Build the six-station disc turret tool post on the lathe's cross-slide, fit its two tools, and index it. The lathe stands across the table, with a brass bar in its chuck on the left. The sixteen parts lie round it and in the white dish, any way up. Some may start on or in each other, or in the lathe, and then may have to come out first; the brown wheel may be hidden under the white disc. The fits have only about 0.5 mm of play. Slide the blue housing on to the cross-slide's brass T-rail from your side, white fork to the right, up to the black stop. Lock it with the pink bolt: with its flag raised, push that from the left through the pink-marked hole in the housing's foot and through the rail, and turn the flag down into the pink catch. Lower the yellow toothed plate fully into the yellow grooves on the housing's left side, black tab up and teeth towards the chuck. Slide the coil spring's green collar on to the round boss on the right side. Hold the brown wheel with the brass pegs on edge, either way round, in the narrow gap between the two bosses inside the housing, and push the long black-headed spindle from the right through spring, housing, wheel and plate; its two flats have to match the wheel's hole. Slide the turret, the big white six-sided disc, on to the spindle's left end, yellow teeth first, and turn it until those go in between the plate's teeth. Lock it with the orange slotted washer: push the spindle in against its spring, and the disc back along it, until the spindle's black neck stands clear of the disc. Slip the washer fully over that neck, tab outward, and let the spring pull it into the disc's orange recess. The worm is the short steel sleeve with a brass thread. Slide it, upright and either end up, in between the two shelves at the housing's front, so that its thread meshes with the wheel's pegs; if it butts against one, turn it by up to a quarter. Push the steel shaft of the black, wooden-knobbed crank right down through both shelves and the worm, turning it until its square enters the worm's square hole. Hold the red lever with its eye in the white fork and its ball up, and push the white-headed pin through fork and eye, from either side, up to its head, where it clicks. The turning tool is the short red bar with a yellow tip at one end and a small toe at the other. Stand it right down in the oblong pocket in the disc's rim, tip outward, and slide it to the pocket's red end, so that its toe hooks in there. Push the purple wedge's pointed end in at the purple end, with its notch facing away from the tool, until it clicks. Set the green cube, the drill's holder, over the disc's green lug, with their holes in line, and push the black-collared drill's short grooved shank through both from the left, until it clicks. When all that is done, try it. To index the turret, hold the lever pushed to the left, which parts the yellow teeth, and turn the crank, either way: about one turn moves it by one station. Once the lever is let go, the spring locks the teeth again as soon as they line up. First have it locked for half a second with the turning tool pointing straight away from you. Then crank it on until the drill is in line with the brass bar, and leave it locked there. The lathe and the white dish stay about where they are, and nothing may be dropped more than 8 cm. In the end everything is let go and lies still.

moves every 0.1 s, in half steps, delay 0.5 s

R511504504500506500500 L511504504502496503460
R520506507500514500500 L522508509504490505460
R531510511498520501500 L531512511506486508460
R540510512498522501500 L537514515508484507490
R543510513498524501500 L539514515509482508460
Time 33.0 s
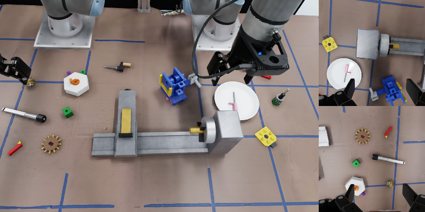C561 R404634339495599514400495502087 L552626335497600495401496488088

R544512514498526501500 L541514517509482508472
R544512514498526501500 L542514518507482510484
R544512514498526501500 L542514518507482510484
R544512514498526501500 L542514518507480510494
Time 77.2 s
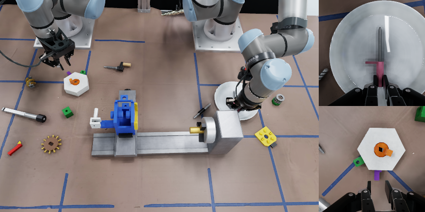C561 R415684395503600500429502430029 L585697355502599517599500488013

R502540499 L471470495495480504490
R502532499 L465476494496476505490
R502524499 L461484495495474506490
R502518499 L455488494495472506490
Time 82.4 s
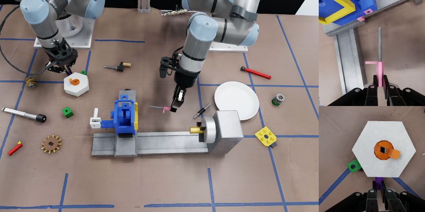C561 R415695394504600499427502432011 L520682347480591464513539591013

L478502497495486504490
L482502496497488502490
L485506497497492502490
L489508499497494502490
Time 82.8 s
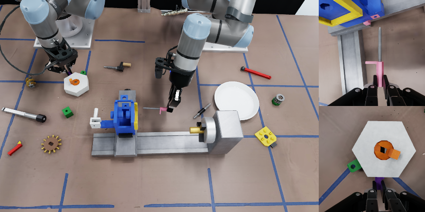C561 R415695394504600499427502432011 L516683346481590460505541591013

L492510499
L493512498497496500490
L496514501
L496512501497498500490
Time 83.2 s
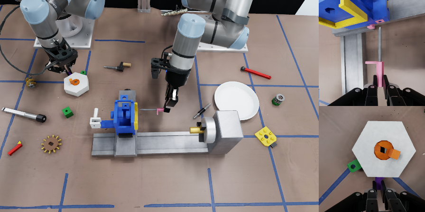C561 R415695394504600499427502432011 L514683346482589458500543590013

L496512501
L496512501
L496510501497498500490
L496510501
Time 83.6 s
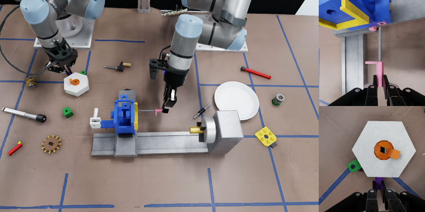C561 R415695394504600499427502432011 L513683345482588456498544590013

L496510501
L496510501
L496512501497498500490
L497512502
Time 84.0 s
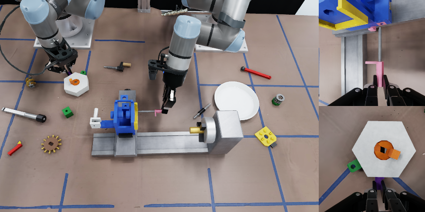C561 R415695394504600499427502432011 L512685345483588455497545589013

L497512502
L498510501
L498508501
L498506501
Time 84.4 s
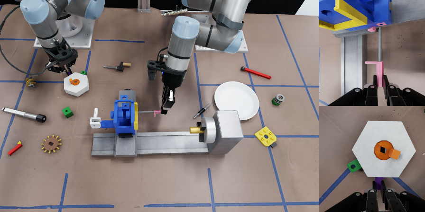C561 R415695394504600499427502432011 L512685345483587454497546589013

L498504501
hold
hold
hold
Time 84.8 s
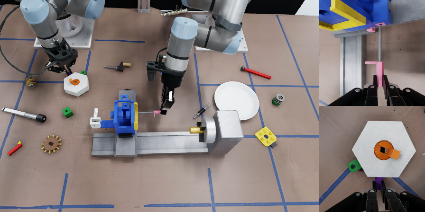C561 R415695394504600499427502432011 L512686345483587453496547588013

hold
hold
R497500502 L500500500494500502490
R494500505 L497500500491500502490
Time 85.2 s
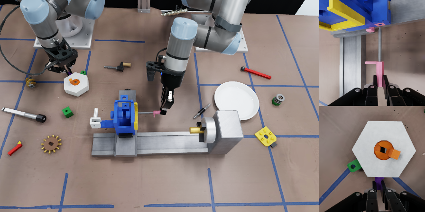C561 R415695394504600499427502432011 L511687346484587453496547588013

R490500510 L497500500491500502490
R487500513 L497500500493500500490
R490500513 L497500500
R488500514 L494500499
R490500513 L494498499
R490500513 L493498500
R490500510 L494498499
R492500509 L493498498
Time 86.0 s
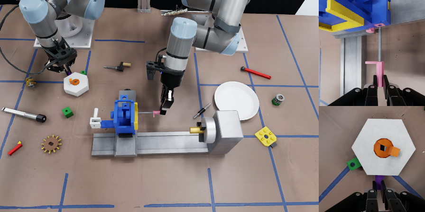C561 R414695395504600499427502432011 L511687346483585450496550587013

R492500509 L495498496
R492500509 L495498496
R492500509 L496500498
R493500508 L494500499
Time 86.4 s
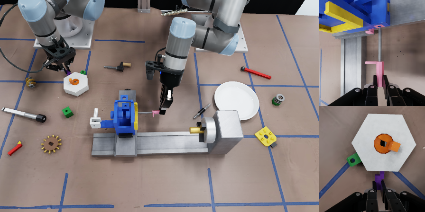C561 R413695397504600499427502432011 L510687346483585450496550586013

R493500508 L494500499
R495500506 L494500499
R495500506 L496498498
R495500506 L496498498
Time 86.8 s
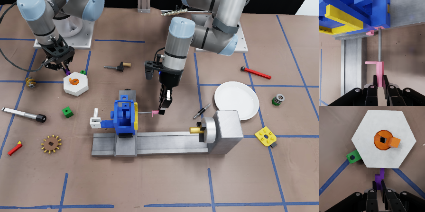C561 R412695398504600499427502432011 L510687346483585450496550586013

R496500508 L496498498
R496500508 L496500498
R495502506
R496502505 L494500499
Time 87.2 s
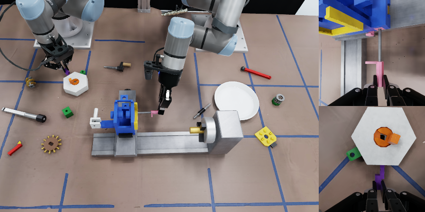C561 R411695399504600499427502432011 L509687346483585450496550586013

R498502504 L494500499
L494500499
L494500499
hold
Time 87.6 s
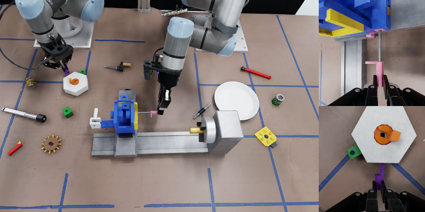C561 R410695400504600499427502432011 L509687345483585450496550586013

hold
hold
hold
hold
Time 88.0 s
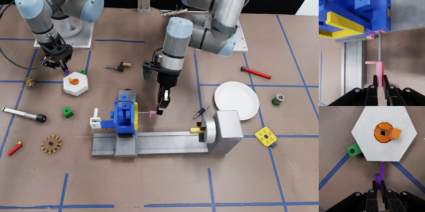C561 R410695400504600499427502432011 L508687345483585450496550586013

R502486499 L496500501497500500490
R502474499 L490500500494500499490
R502464499 L486498501492500499490
R502460496500502500490 L484500499492500499490
R512464493500510500490 L484500499490500500490
R523470490500518500490 L484500499490500500490
R531474488500524500490 L484500499490500500490
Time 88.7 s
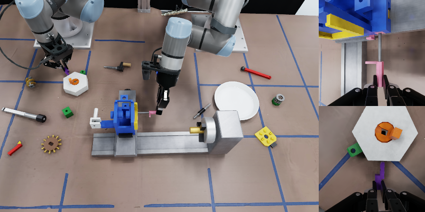C561 R410695400504600499427502432011 L507687345483585450496551586013

R530482490500524500490 L488500501492500499490
R533488487500526500490 L488500501492500499490
R536492488501528502490 L488500501492500499490
R539496485501530502490 L488500501492500499490
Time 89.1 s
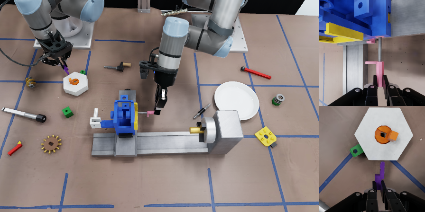C561 R411690400504600499426502433011 L505687345483583446496554584013

R539496485501530502490 L488500501492500499490
R541498484501530502490 L486500501490500500490
R542498483501532502490 L483500501487500500490
R543498484500534500490 L480500500484500499490
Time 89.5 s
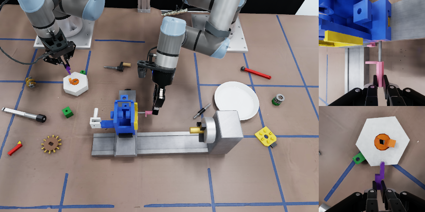C561 R415688399504600499419503442011 L504687345484581443496557582013

R541498484500532500490 L480500500484500499490
R541498484500532500490 L480500500486500501490
R542498483500532500490 L480500500487500500490
R545498483501532502490 L478500501487500500490
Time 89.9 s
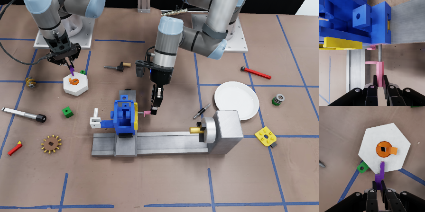C561 R420688397504600499412503453011 L502687345484578440497560580013

R541498484501530502490 L480500500490500500490
R541498484501532502490 L480500500493500500490
R542498483501532502490 L480500500
R543498484500534500490 L482500499
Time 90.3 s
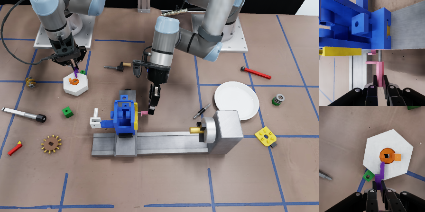C561 R425688396504600499406503465011 L500687345484574435497565576013

R541498484500532500490 L483500501
R542498485500532500490 L486500501
R543498484501532502490 L487500500
R545500483501534502490 L490500500
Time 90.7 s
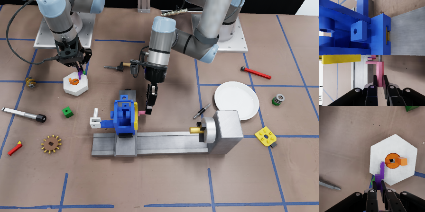C561 R430688394503600499403503478011 L497687345484572432497568573013

R541500484501530502490 L492500499
R542500483500532500490 L494500499
R542500483500532500490 L496500501
R545500483500534500490 L496500501
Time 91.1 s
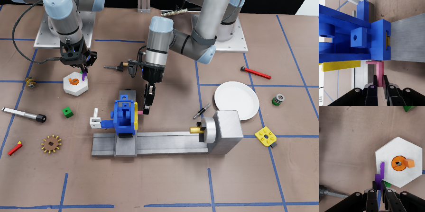C561 R435688392503600499400503491011 L495687345484572432496568573013

R541500484500530500490 L496500501
R543502484501532502490 L496500501
R543502484501532502490 L496500501
R545502483501534502490 L496500501
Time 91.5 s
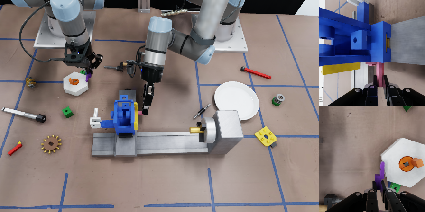C561 R440688391502600499400502505011 L495687345484572432496568573013

R541502484501530502490 L496500501
R542504483500532500490 L496500501
R543506484500532500490 L496500501
R543508484500532500490 L496498501
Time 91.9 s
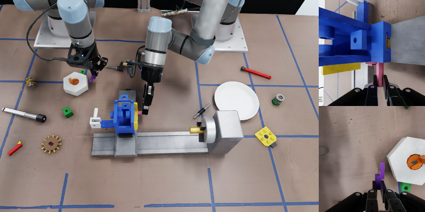C561 R445688389502600500402502518011 L495687345485572432496568573013

R542508485500530500490 L496498501
R539510485500528500490 L496498501
R535512486501526502490 L496498501
R530514487501522502490 L496498501
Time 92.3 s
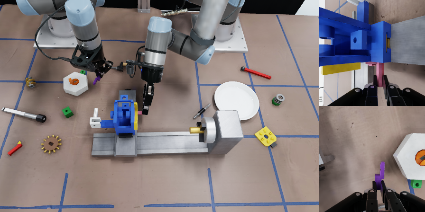C561 R450688387502600500405502531011 L495687345485572432496568573013

R527516489501520502490 L496498501
R524516489500518500490 L496498501
R523514490500516500490 L496498501
R517512492500512500490 L496498501
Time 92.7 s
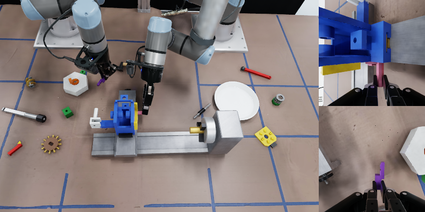C561 R455690386502600500410502543011 L495687345485572432496568573013

R514512495500510500490 L496498501
R511512494500506500490 L496498501
R509514495 L496498501
R509514495498504501490 L496498501
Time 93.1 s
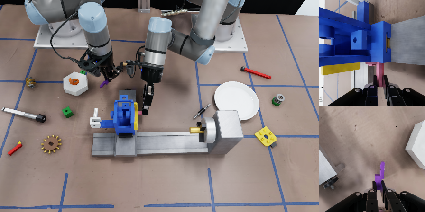C561 R458692385502600501414501550011 L495687345485572432496568573013

R508514497 L496498501
R506512495498504501490 L496498501
R505512496 L496498501
R503510498 L497498502
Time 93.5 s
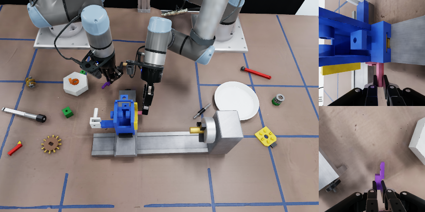C561 R460693384501600501416501554011 L495687345485572432496568573013

R503508498 L497498502
R502508499 L496498501
R502508499 L496498501
R500510500 L496498501
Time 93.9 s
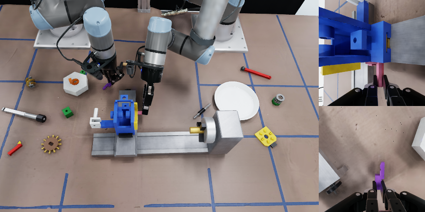C561 R461695384501600500416501555011 L495687345485572432496568573013

R500510500 L496498501
R500510500 L496498501
R500510500 L497498502
R500510500 L496498501
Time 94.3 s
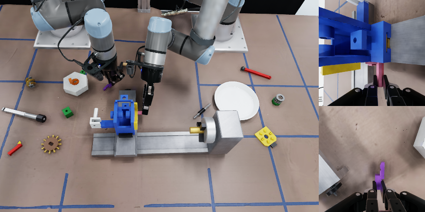C561 R461695384501600500417501555011 L495687345485572432496568573013

R500508500 L496498501
R500508500 L496498501
R500508500 L496498501
R500508500 L496498501
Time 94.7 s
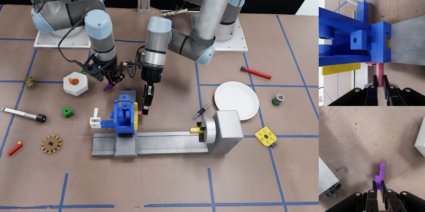C561 R461697384501600500417501555011 L495687345485572432496568573013

R502506499 L497498502
L497498502
L496498501
L496498501
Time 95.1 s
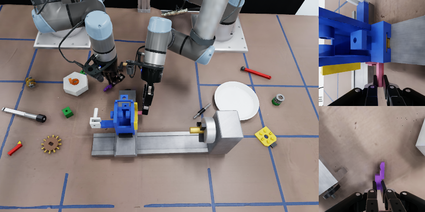C561 R461697384501600500417501555011 L495687345485572432496568573013

L496498501
L496498501
L496498501
L496498501
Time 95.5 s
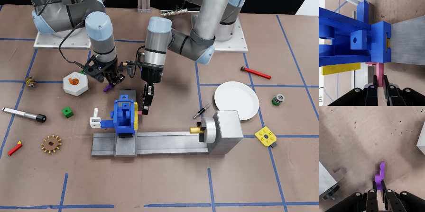C561 R461698384501600500417501555011 L495687345485572432496568573013

L497498502
L497498502
L497498502
L496498501
R498500501502502499514 L497498502516500501490
R498500501502502499514 L497500502531500501490
R498500501502502499514 L497500502544500501490
R498500501500500500514 L497500502554500501490
R500486500500500500513 L497498502552500503490
R499474498 L497498502548500503490
R497464500 L497498502542500503490
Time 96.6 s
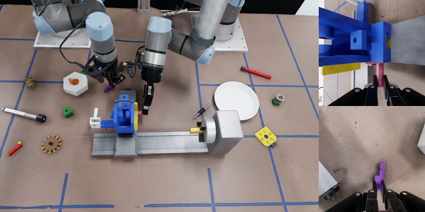C561 R461698384501600500417501556011 L495687345485574434496566575013

R499460498 L498498501537500502490
R489462499500504500500 L498498501534500502490
R480464497500508497500 L498498501534500502490
R472466496500512497500 L498498501534500502490
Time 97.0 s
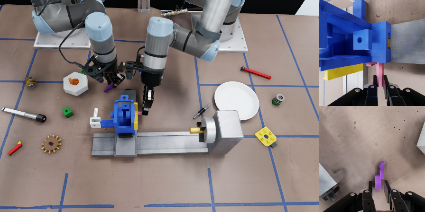C561 R461698384501600501417501556025 L495687345485586451496549587013

R472470496500512497500 L498498501532500503490
R466476498502514496500 L498498501531500504490
R463480498502516496500 L498498501531500504490
R459482499502516496500 L498498501532500503490
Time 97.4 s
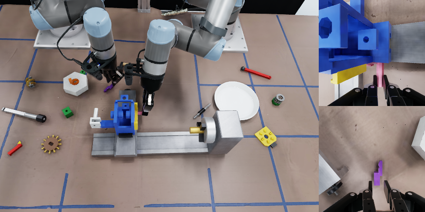C561 R460693384501600501418501557025 L495687345485592465496535594013

R458486497502516496500 L498498501530500502490
R458486497502518496500 L498498501531500501490
R456486499504518495500 L498498501531500501490
R455486497504518495500 L498498501532500503490
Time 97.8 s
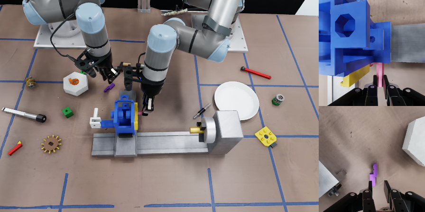C561 R456689383503600501421502561025 L495687345484596478495522597013

R458488497505518496500 L498498501531500501490
R458488497503518498500 L498498501524500502490
R458488497503518498500 L499498498517500502490
R455486497502518496500 L499498498508500501490
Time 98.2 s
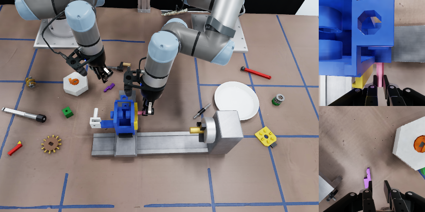C561 R451687383505600501426503567025 L495687345484598490495509599013

R458488497502518496500
R456488499502518496500
R456488499502518496500
R455486497504518495500
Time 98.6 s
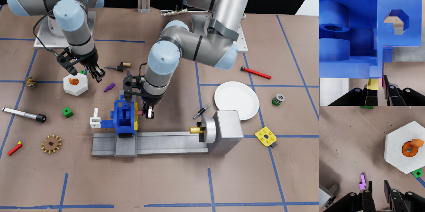C561 R446686382507600503431503572025 L495687345483599502495497600013

R458488497504516495500
R458486497504516495500
R458486497502516496500
R456486499502518496500
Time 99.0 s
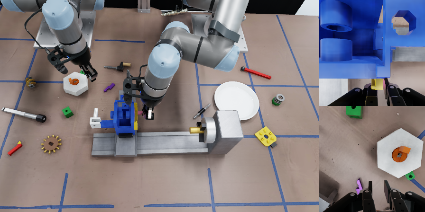C561 R441684382509600503437503578025 L495687345483599504495495600013

R458488497502518496500
R460488498502516496500
R463490498503516498500
R466490498503514498500
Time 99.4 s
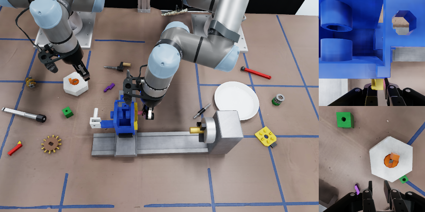C561 R435682381511599503443504582025 L495687345483599504495495600013

R469492499503512498500
R472492496503512498500
R475492497500510497500
R479492496500508497500
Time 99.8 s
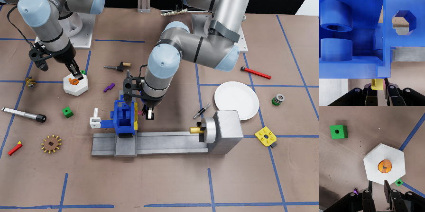C561 R430681381513599503449504586025 L495687345483599504495495600013

R480494497500508497500
R483494498502506499500
R483494498502506499500
R486494498
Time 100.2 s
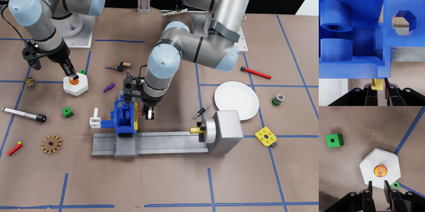C561 R427680381514599504454503589025 L495687345483599504495495600013

R486494498500504500500
R488496497500504500500
R489496499
R489496499500504500500
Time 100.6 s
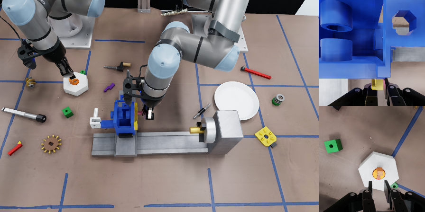C561 R424679380515599504457503590025 L495687345483599504495495600013

R490496497
R492496499500504500500
R492498499
R492498499500504497500
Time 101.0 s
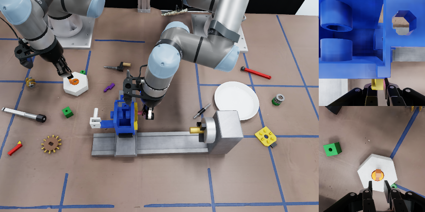C561 R423679380516599504459503591025 L495687345483599504495495600013

R492498499
R492498499
R492498499500504500500
R492498499
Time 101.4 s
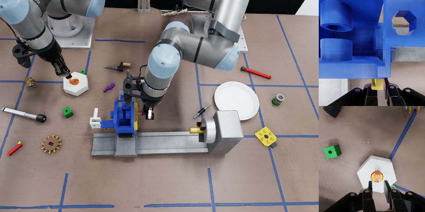C561 R422678380516599504460503592025 L495687345483599504495495600013

R492498499
R493498498
R494498499
R497498500
